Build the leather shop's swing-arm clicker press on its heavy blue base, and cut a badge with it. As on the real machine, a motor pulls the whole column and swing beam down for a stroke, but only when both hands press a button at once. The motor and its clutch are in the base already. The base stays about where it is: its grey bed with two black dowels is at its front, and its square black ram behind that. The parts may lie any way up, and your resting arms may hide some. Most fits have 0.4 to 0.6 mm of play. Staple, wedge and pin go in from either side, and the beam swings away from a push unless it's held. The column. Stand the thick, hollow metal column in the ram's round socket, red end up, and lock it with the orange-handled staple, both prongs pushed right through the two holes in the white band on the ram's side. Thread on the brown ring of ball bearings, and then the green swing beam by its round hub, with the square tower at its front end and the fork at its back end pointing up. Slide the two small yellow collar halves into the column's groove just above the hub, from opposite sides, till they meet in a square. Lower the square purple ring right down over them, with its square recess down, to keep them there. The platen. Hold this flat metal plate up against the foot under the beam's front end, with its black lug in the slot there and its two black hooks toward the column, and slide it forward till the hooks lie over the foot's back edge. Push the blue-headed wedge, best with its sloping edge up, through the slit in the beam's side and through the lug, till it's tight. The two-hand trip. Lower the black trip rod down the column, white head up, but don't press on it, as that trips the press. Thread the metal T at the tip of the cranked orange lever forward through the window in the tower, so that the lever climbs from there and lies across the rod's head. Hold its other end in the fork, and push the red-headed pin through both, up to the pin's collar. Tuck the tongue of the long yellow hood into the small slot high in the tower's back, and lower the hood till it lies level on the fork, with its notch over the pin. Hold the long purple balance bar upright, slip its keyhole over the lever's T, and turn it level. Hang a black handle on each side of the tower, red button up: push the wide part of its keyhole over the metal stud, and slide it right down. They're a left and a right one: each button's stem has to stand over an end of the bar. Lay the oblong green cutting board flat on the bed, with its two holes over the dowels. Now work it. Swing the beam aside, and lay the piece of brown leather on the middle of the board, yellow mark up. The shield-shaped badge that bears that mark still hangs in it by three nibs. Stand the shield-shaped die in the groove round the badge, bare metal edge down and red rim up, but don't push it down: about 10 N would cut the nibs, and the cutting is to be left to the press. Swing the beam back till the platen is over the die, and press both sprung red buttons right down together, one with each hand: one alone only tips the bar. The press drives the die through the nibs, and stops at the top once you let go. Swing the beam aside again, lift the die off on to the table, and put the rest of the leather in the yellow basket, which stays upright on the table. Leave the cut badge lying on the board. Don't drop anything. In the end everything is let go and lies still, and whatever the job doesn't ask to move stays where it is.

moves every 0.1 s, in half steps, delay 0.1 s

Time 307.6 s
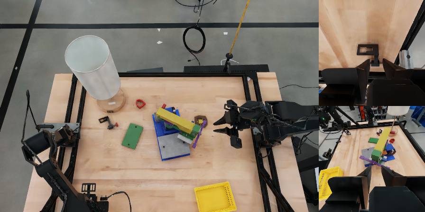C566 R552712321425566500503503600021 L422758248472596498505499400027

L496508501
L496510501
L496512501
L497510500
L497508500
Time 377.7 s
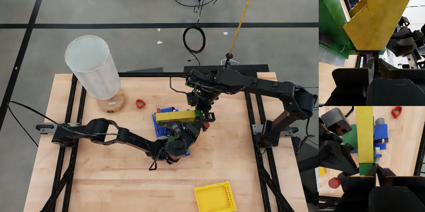C566 R538722346478598497487500599000 L543724334563502578502400501010

hold
R502494509497500500540 L501500502498498501514
R502488519498500501540 L501502502498498501514
R506482515497502502540 L500500503501498502511
R512478509497502502540
R520492503492504509539 L485498484
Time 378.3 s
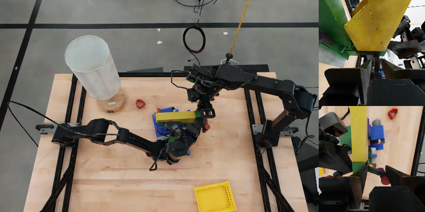C566 R538719350477597497488500599047 L543724333562503578503400501022

R525506496490506513526 L470498467
R526518491487508512510 L449498468504508509500
R526520498490508513500 L438492467510518517500
R526524501491508514500 L438490477512526523500
R526524501491510514500 L439490485515526526500
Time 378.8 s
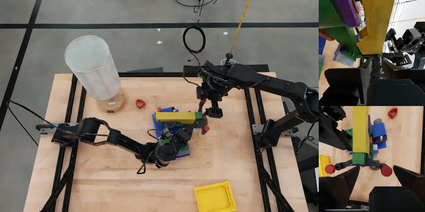C566 R545721348467594489494509599079 L532724328567505575512401496022

R526532498494510522500 L441490491515526526500
R532548496494512525500 L443492490515528526500
R529562496499508526500 L451492491512524523500
R522564496506506525500 L458492491512520519500
R518568497508504524500 L462490493510518517500
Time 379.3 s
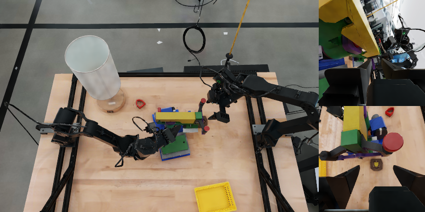C566 R552733347450586489499513599079 L518722327579514560531407481022

R514568495510502523500 L458492494510520517500
R511570494513502520500 L456492491510522520500
R506560495513500518500 L461494492510520517500
R508552497512502516500 L453492490512522519500
R508550497511500514500 L441492491512526523500
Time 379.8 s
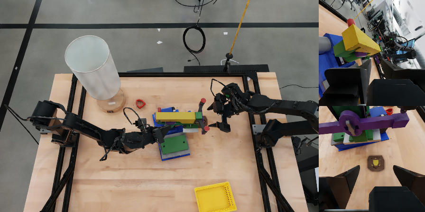C566 R555750346435576496499504600079 L507720326585523548541415468022

R505532496506500508500 L436490491514528525500
R500508500 L436490491514530525500
L433490490514530525500
L431490491512530526500
R498498504 L429490488511530524500
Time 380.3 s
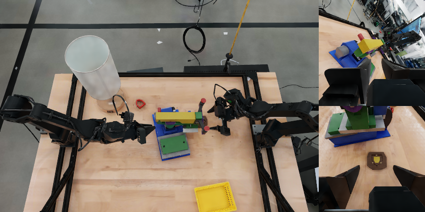C566 R556755345432573499499501600079 L491717324588538531548429448022

R498498504 L427488489510530523500
R500498503 L454492492506520515500
L455494493505518514500
L441490491505524516500
L451490491504520515500
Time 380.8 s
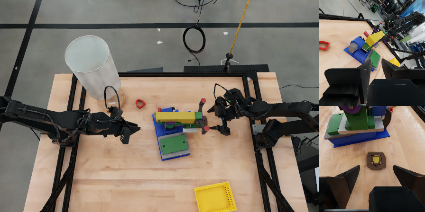C566 R556755345432573499499501600079 L476715323585551516548441435022

L458490491504518512500
L458490494503516510500
L458490494502516509500
L467492492502514509500
L481492494501508504500
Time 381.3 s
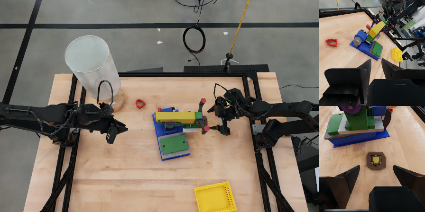C566 R556755345431573499499500600079 L464714322580560505544448427022

L484494495500506503500
L485494496500506503500
L485494496500506503500
L488496494501506502500
L489494496
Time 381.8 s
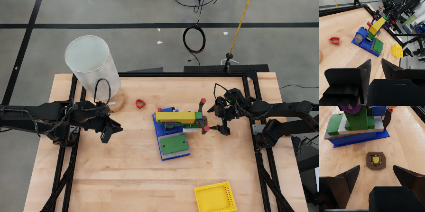C566 R556755345431573499499500600079 L460713322577563502543450425022

L489494496500504500500
L490496497500504503500
L492496496500506503500
L495494496
L498496497
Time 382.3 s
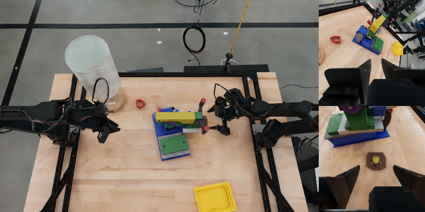C566 R556755345431573499499500600079 L458713321576565500542451424022

L500496497
L500496497
L500496497
L500496497
L500496497
L500496497
L500496497
L500496497
L500496497
L500496497
L500496497
L500496497
L500496497
R486510501 L500496497
R477520502 L500496497
R480518503503500500500
R484514502
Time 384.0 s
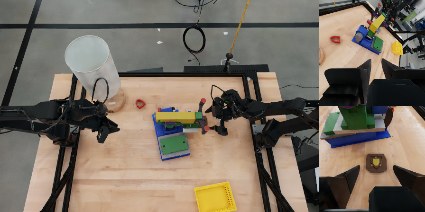C566 R553757346431573500499500600079 L457713321576565500542451424022

R486514498
R487512500
R488510501
R493506500
R493506500
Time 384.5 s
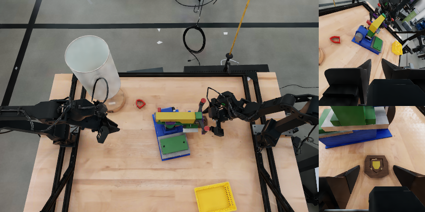C566 R550760346431573500499499600079 L457712321576565500542451424022

R493508500
R493506500
R493506500
R494506499
R497502500
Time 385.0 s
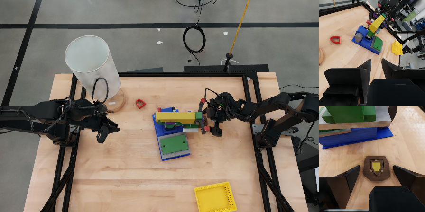C566 R548762346431573500499499600079 L457712321576565500542451424022

hold
hold
hold
R500500500500500500460
R500500500500500500460
R500500500500500500460
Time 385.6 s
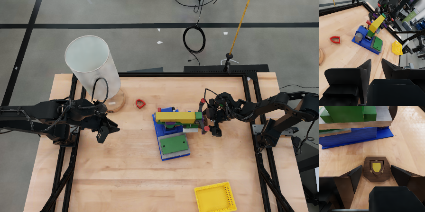C566 R548762346431573500499499600065 L457712321576565500541451424022

R500500500500500500460
R500500500500500500460
R500500500500500500460
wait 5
R500482500
R500462500
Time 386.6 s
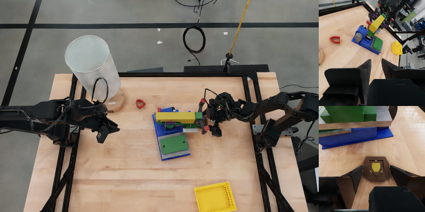C566 R548761346431573500499499600063 L457712321576565500541451424022

R510436487499500498490
R524418475495500496490
R537412462492498493490
R543412458492498493490
R544410452492498493490
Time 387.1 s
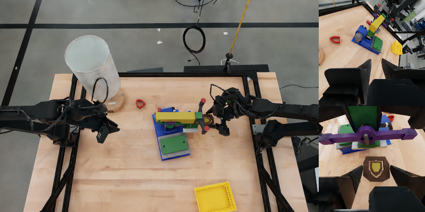C566 R553743341434575497498502600063 L457712321576565500541451424022

R546410451491496492490
R540408450493494490490
R536408448494492492490
R514408445497486492490
R493410440498480491490
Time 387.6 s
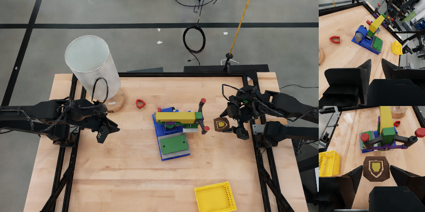C566 R563720328440579489493509599063 L457712321576565500541451424022

R468432447502482493490
R455454459505488496490
R448466467506492498490
R441472471506496501490
R435482473506500501490
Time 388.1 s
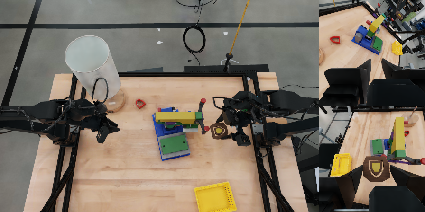C566 R554706316445582484481506598063 L457712321576565500541451424022

R430486477507502502490
R429490478506504505490
R427494482505508506490
R428496484505510506490
R426498485505512506490
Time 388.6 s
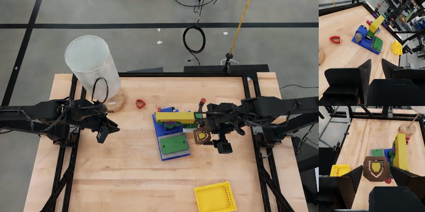C566 R536704311441580490485501599063 L457712321576565500541451424022

R426500485505514506490
R426500485503514508490
R426504485502516509490
R426506485503518510490
R426508488503518510490
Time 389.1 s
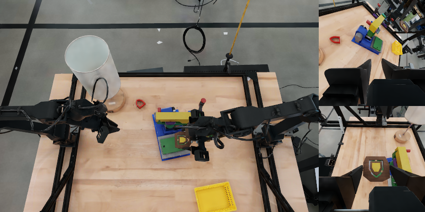C566 R518705307436577500497497600063 L457712321576565500541451424022

R435526493502522509490
R444544499500526507490
R458544501501522504490
R493548508500512500490
R520558517499508496490
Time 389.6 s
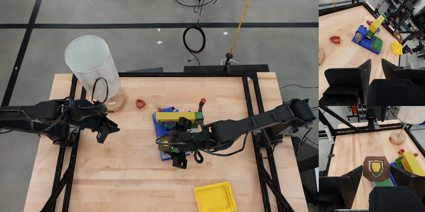C566 R505713305433573513515497599063 L457712321576565500541451424022

R531568522498508494490
R518540511499506498490
R514540512498506501490
R516554515498508501490
R518558517498508501490
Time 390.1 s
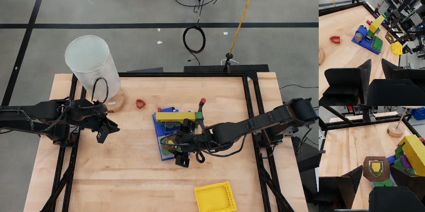C566 R510725309435574516520497598063 L457712321576565500541451424022

R511554514500508503490
R508550514500508503490
R507538510
R506530508498504501490
R505530506
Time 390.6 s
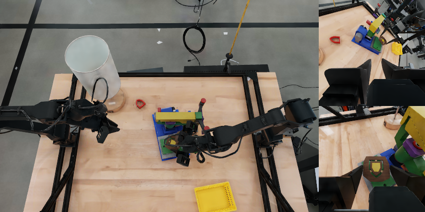C566 R512737313434573519526498596063 L457712321576565500541451424022

R502530506498502501490
R501518504
R501514502
R500514500
R502516499
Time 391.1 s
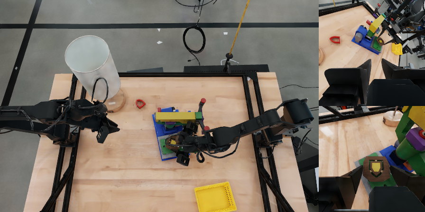C566 R513742314434573519527499596063 L457712321576565500541451424022

R500512500
R500512500
R500510500
R501512502
R500508500
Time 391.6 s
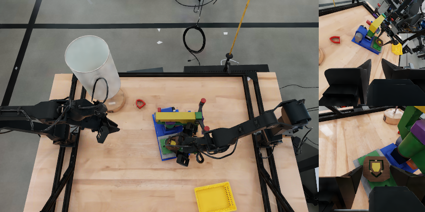C566 R513745314434573519527499596063 L457712321576565500541451424022

R500504500
hold
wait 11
R500504500
R502508499
R503510500501500502490
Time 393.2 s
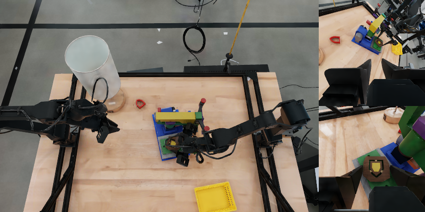C566 R513746314434573519527499596063 L457712321576565500541451424022

R500508500
R501510502
R501508502
R500504500
hold
